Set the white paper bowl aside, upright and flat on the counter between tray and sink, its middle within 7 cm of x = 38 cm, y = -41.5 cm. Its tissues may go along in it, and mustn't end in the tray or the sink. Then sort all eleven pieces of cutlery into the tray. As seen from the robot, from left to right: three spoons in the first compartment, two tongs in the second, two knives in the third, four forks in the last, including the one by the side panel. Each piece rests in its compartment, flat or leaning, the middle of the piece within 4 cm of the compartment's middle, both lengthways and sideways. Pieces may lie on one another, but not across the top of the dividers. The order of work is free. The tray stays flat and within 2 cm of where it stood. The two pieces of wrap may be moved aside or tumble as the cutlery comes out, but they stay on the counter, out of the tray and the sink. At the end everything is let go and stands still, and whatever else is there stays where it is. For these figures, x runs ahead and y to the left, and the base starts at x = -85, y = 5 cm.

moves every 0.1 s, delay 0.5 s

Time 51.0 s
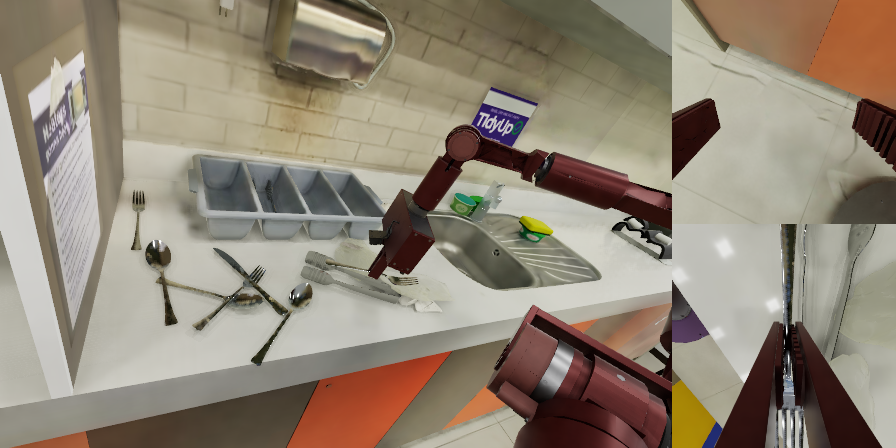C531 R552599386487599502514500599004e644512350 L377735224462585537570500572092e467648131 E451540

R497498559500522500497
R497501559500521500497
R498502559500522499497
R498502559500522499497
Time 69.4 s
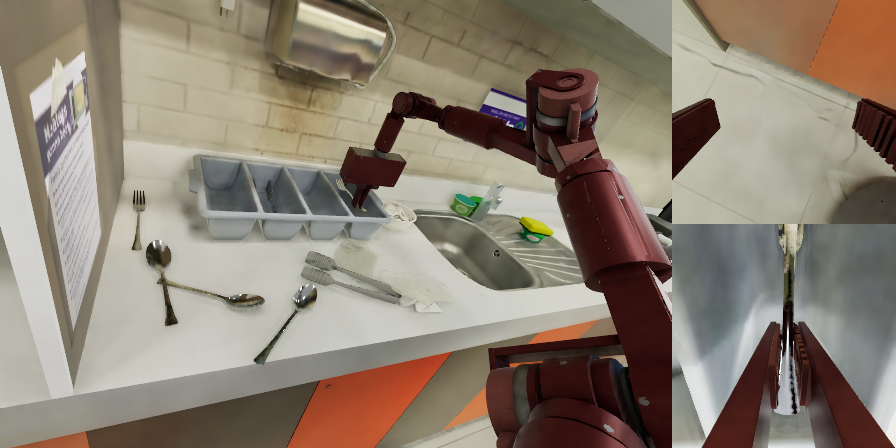C530 R549609458498600508592499538008e598515377 L377735223462585537570500572092e467648131 E451540

hold
hold
R501499500500500500521
R501499500500500500521
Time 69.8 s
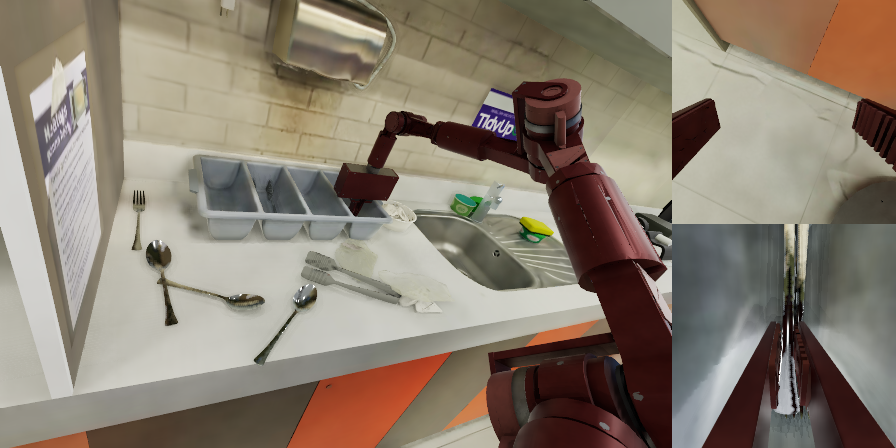C530 R548617458497600509593499538008e598517378 L377735223462585537570500572092e467648131 E451540

R500490500500500500508
R500480500
R499468500
R499459500
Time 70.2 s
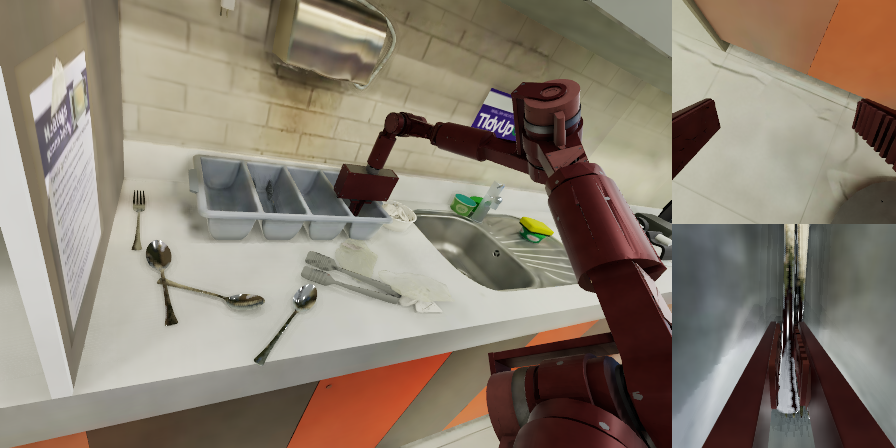C530 R549617458497600508593499538020e598517378 L377735223462585537570500572092e467648131 E451540

R493457484500503500500
R487458468501506500500
R483473456501508501500
R481489448501510501500
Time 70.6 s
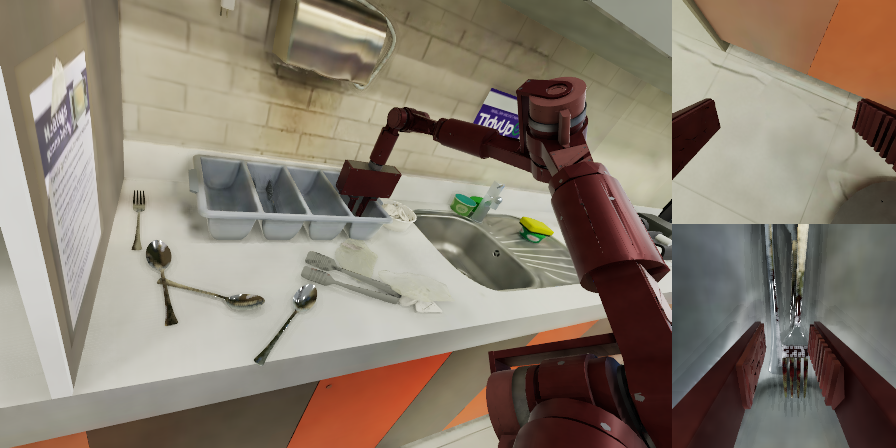C530 R549610457498600507593500537028e599514377 L377735223462585537570500572092e467648131 E451540

R479499444501510500500
R479504445501510500500
R480505445501510500500
R480505445502510500500
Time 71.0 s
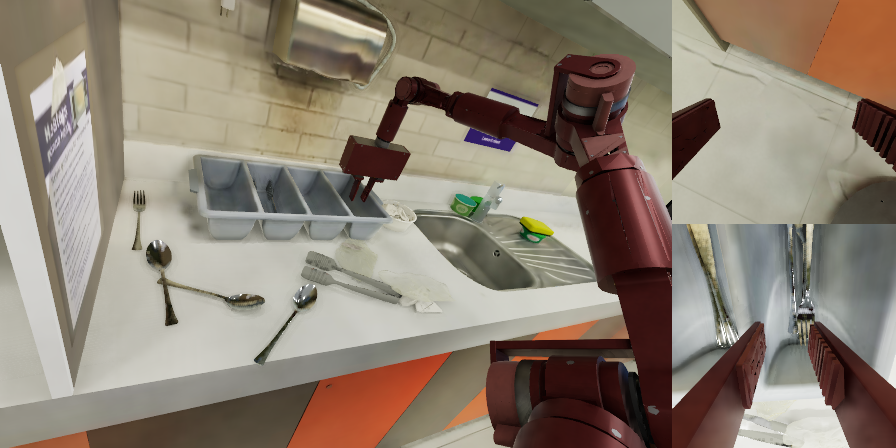C530 R544594445498600508596500528028e603505370 L377735223462585537570500572092e467648131 E451540

R480506444502510500500
R480506445501510500500
R480507445501510500500
R480507444501510500500
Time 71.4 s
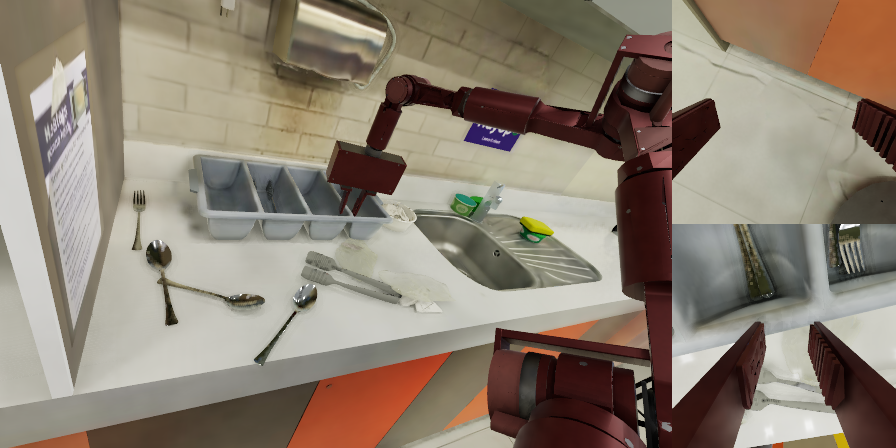C530 R536596420500600509599499511028e607496362 L377735223462585537570500572092e467648131 E451540

R480506445501510500500
R480506446501510499500e470477478
R482506451501508499500e469479478
R484505456501507500500
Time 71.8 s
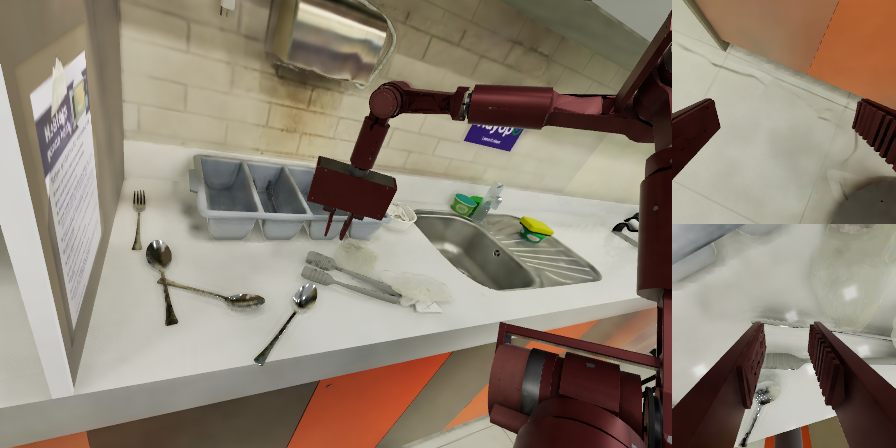C530 R528600396502599512600499494028e603488355 L377735223462585537570500572092e467648131 E451540

R487504464501506500500
R490503471501505499500
R492502478500504500500
R494502484500503500500
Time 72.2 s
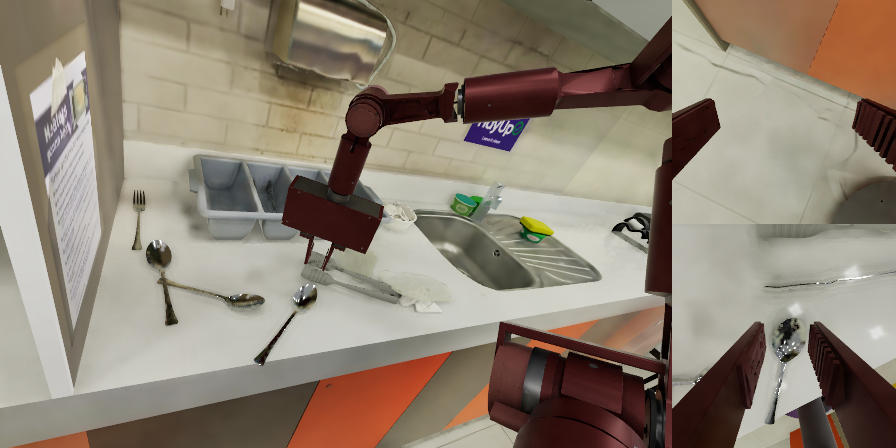C530 R520603373504599513598499478028e593480347 L377735223462585537570500572092e467648131 E451540

R497501492
R499500498
hold
hold
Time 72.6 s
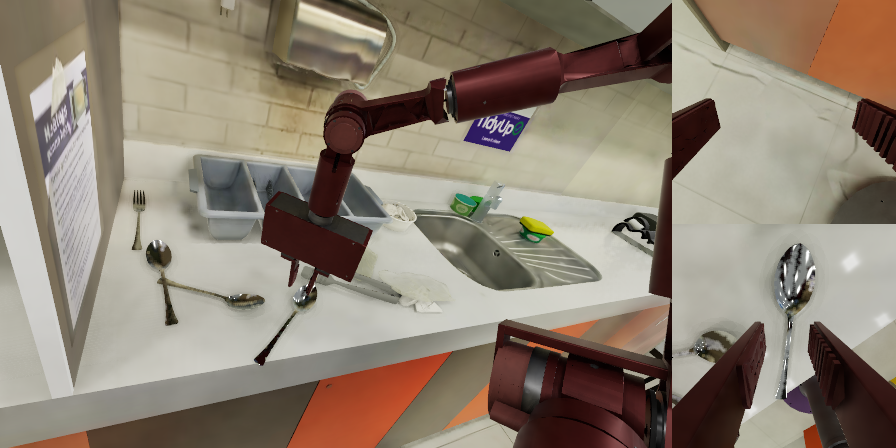C530 R515604360505599513595499470028e585475341 L377735223462585537570500572092e467648131 E451540

R502508500500502500500
R503517499500504500500
R504526499500505500500
R504532500500506500500
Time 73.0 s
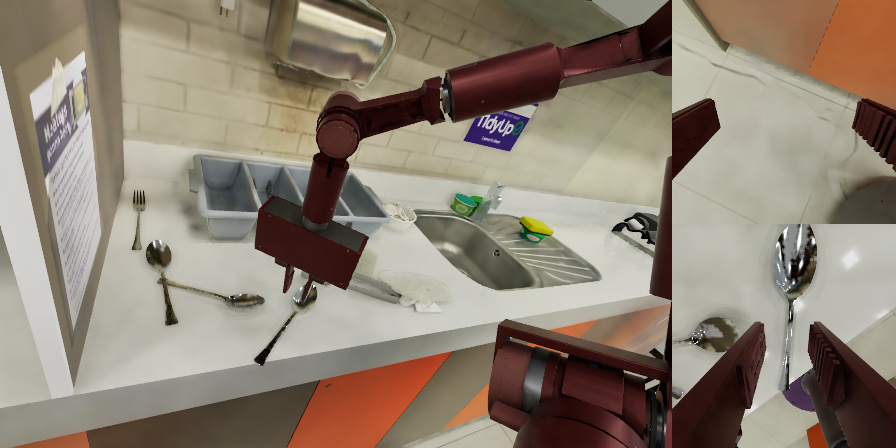C530 R515604358506599513595499469028e582475340 L377735223462585537570500572092e467648131 E451540

R503530499500503500500
R502525499
R501517500
R500511500
R500505500
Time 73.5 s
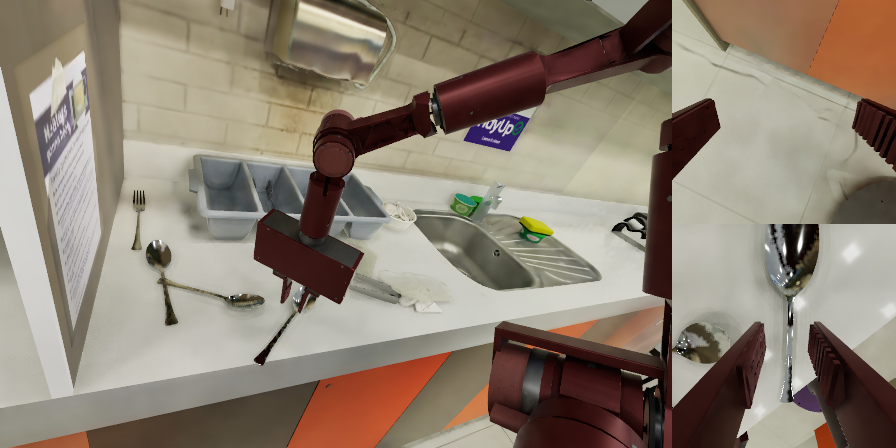C530 R515614357506599513592500461028e577476342 L377735223462585537570500572092e467648131 E451540

hold
hold
hold
R500501500500501499472
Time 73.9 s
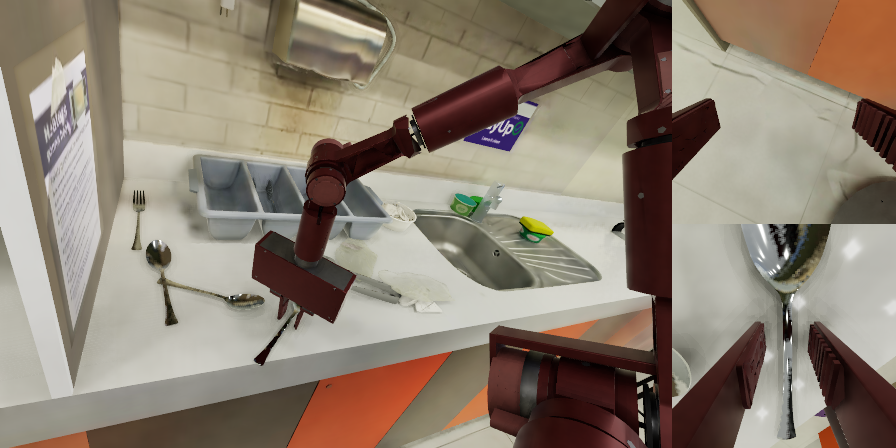C530 R516622357505599513592500461028e571478344 L377735223462585537570500572092e467648131 E451540

R500501500500501500472
R501500500500500500494
hold
hold
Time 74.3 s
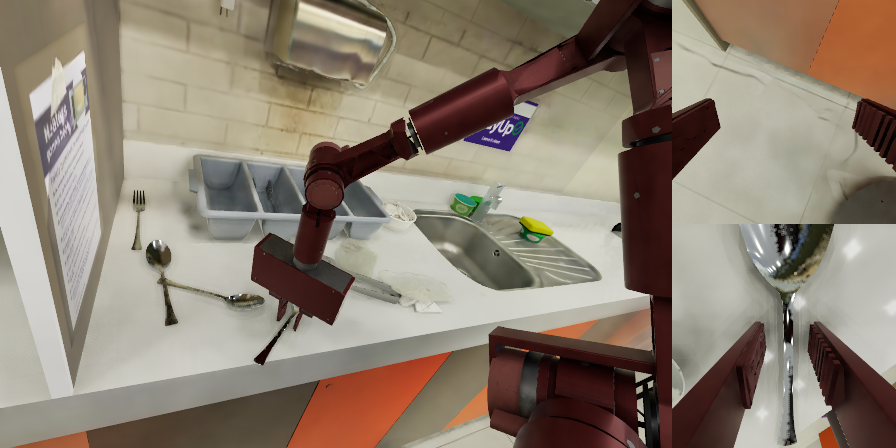C530 R516623357506599513592500461028e570478344 L377735223462585537570500572092e467648131 E451540

hold
hold
R500490500
R499480501
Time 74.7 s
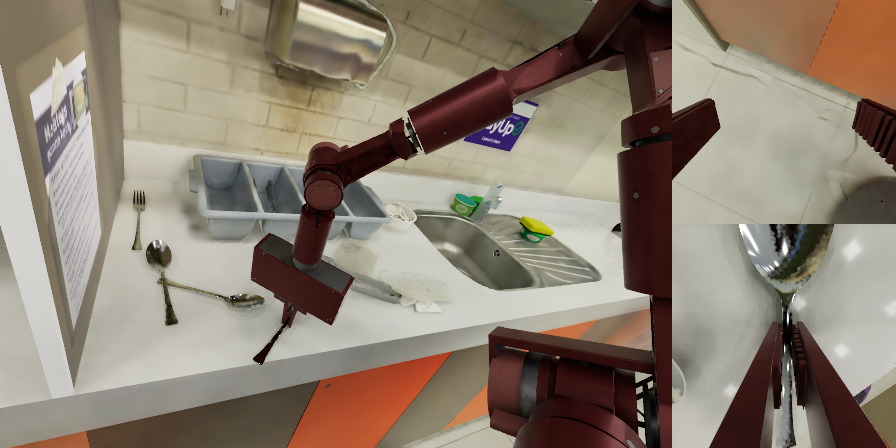C530 R516623357506599513592500461006e570478344 L377735223462585537570500572092e467648131 E451540

R496470506500498500496
R492463510500497500496
R484461522501494500496
R477462533501491500496
R472465539501490501496
R472469542501489500496
R471477544501488500496
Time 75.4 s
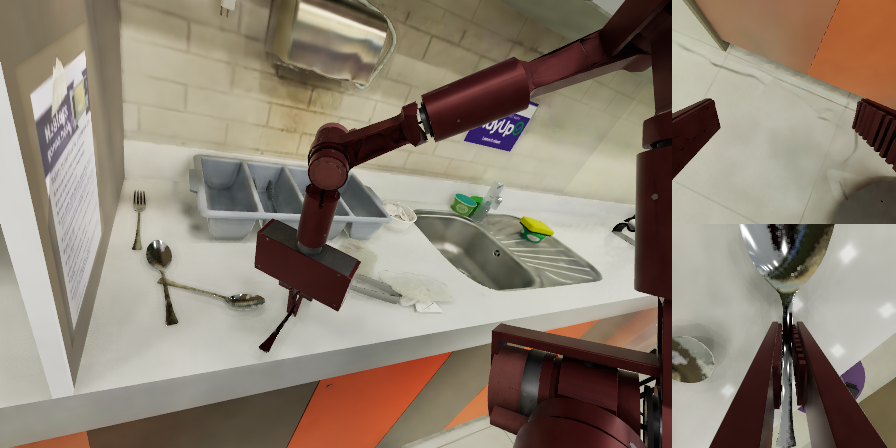C530 R515611359507599513593498463006e576477343 L377735223462585537570500572092e467648131 E451540

R469483546501488500496
R468489547501487500496
R467494548501487500496
R467498548501487500496
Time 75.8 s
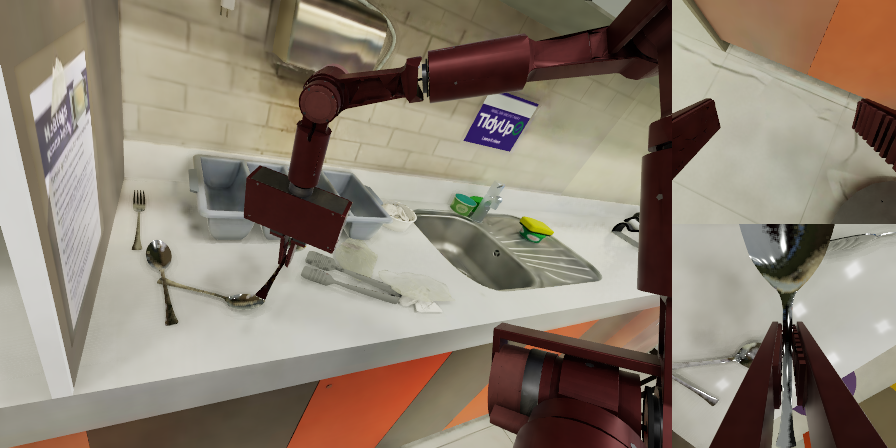C530 R503596375505599516598499479006e577479346 L377735223462585537570500572092e467648131 E451540

R467500548501487500496
R467501548501487500496
R467502549501487500496
R467505548501487500496
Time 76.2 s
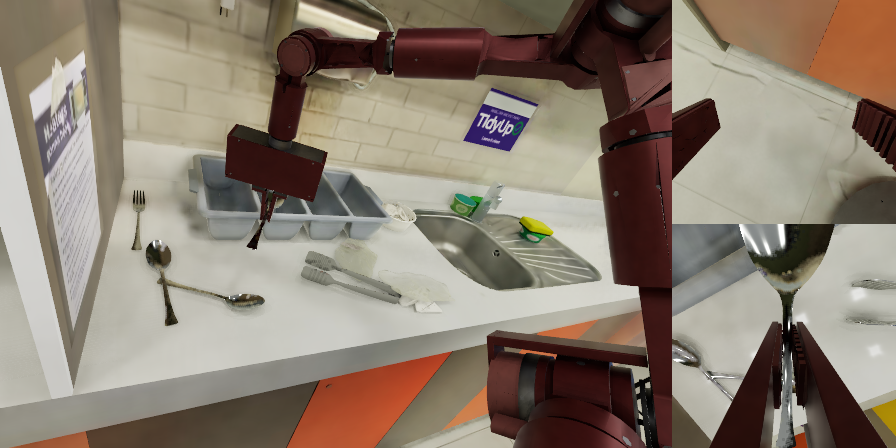C530 R489590396501598518600499499006e569486354 L377735223462585537570500572092e467648131 E451540

R467507547501487500496
R473522539501489500496
R479536529500492500496
R490542514500496500496
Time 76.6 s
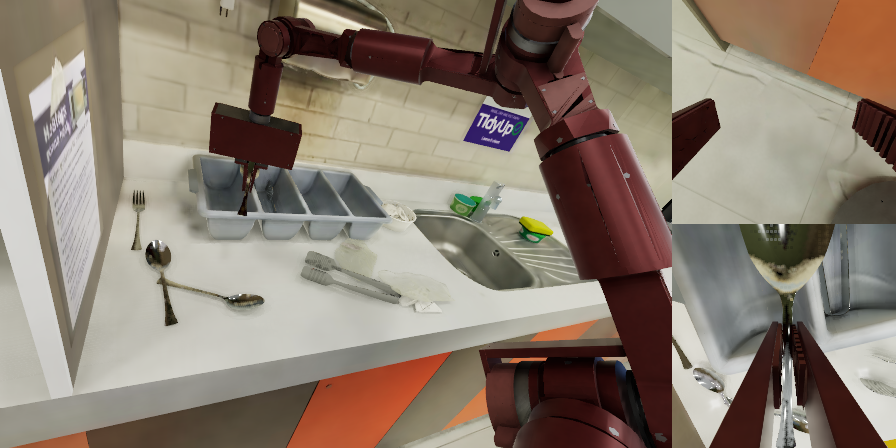C530 R476589415497598519598499518006e557497361 L377735223462585537570500572092e467648131 E451540

R498543503
R501537500
R501530500
R500522500
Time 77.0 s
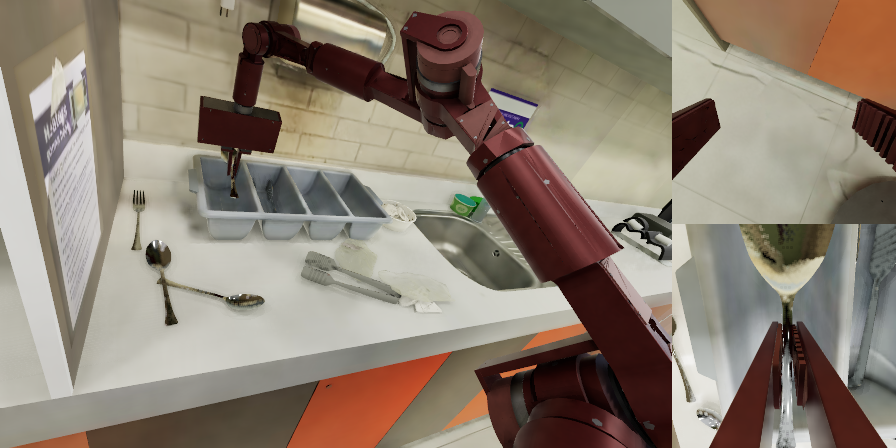C530 R462598435494598519593499537006e542514367 L377735223462585537570500572092e467648131 E451540

R500516500
R500508500
hold
hold
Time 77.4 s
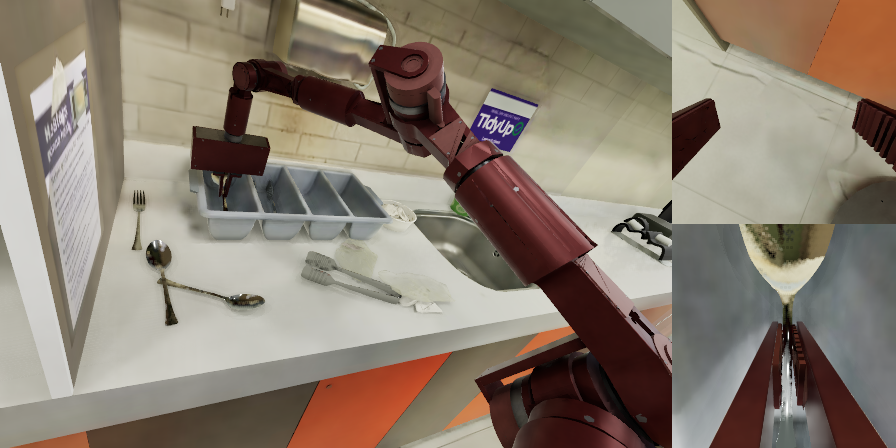C530 R460612435492598519592500538006e539521370 L377735223462585537570500572092e467648131 E451540

hold
R500498500500500500524
R500498500500500500524
R500489500500500500508
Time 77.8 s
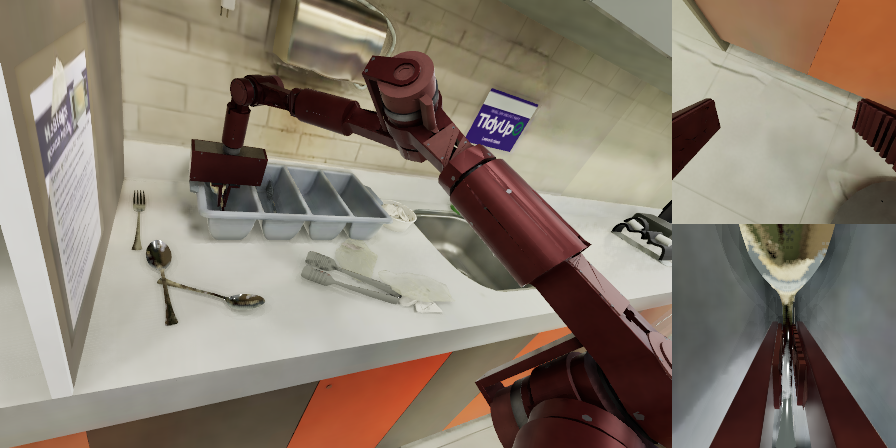C530 R460618434492598519592500538006e539523371 L377735223462585537570500572092e467648131 E451540

R500479500
R500466500
R500457500
R499455484
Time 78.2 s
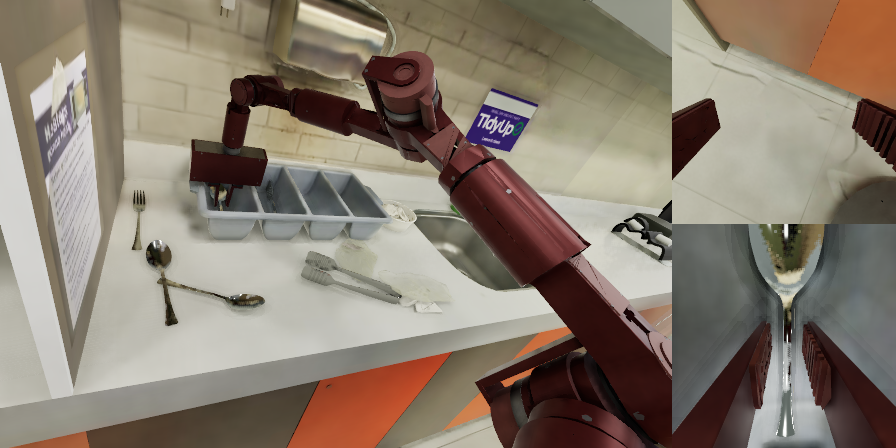C530 R460618434492598519592500538029e539523370 L377735223462585537570500572092e467648131 E451540

R498457467499498500500
R498471452499496500500
R498486442499497500500
R499493438499496499500
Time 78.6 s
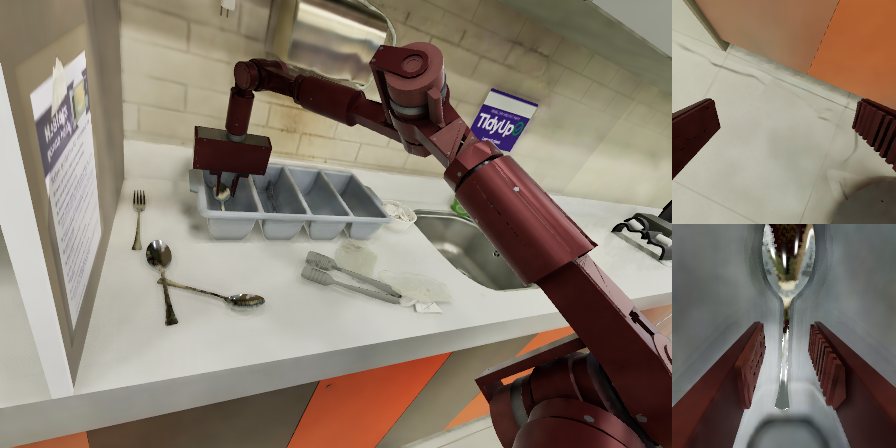C530 R461605435493598519593499538029e541517368 L377735223462585537570500572092e467648131 E451540

R499498438499496499500
R499501439499496499500
R499505438498496499500
R498509439499496500500
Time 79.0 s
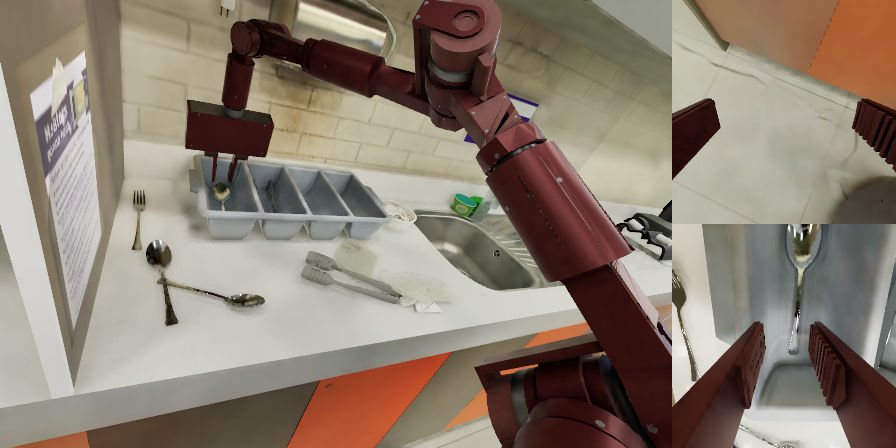C530 R461593415493598517591499541029e546505363 L377735223462585537570500572092e467648131 E451540

R498513441499496500500
R499516448499497499500
R499516455499497499500
R499514463
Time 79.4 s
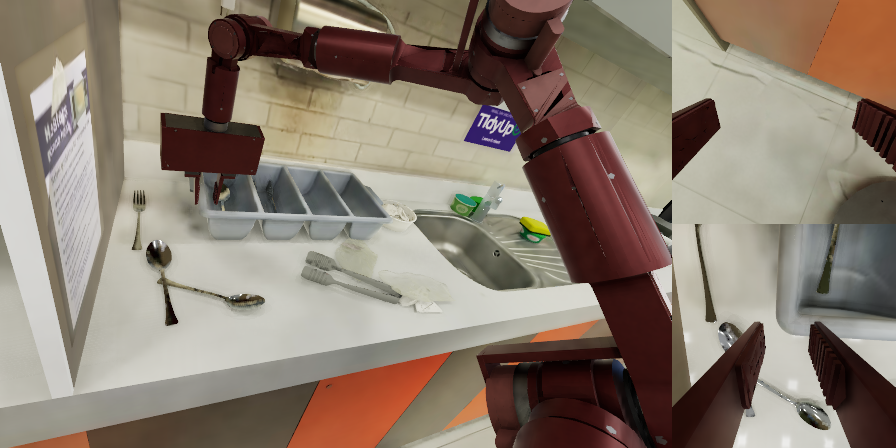C530 R461594389494599515589499546029e550495356 L377735223462585537570500572092e467648131 E451540

R499512469500498500500
R499508478
R500506484500499499500
R500503492
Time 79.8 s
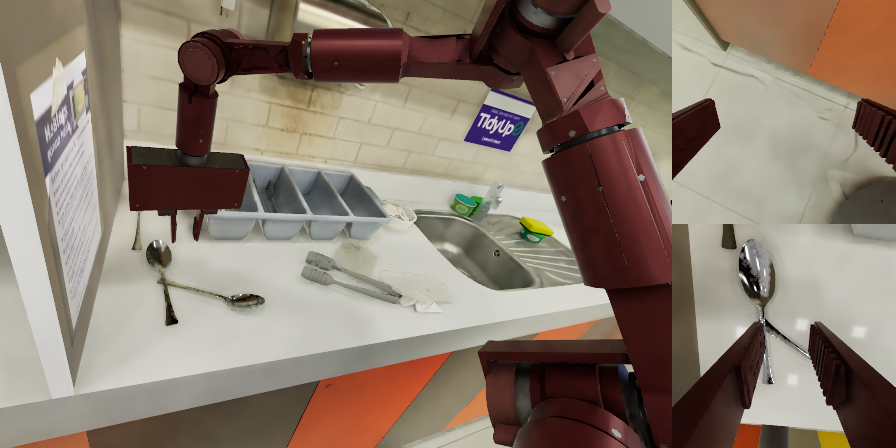C530 R461600368494599513587499549029e549490351 L377735223462585537570500572092e467648131 E451540

R500500498
hold
hold
R500509501
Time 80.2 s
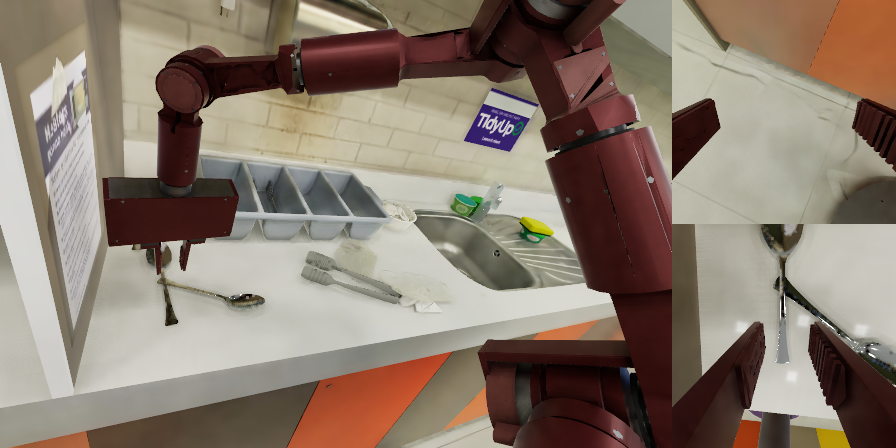C530 R461605355494599512586499551029e546489347 L377735223462585537570500572092e467648131 E451540

R500517502
R500526502
R500532502500501500500
R501529501
R501525500
